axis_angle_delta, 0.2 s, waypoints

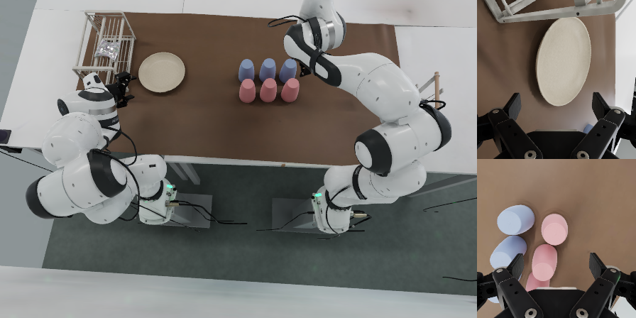R 474 -194 223, -2 -3 -100, -94 -35 2, 87. L 407 500 125, 67 -35 -65, 58 -29 76, 87. Camera -222 12 1168, 30 1 -95, 5 -100 0

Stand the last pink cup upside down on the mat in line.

done
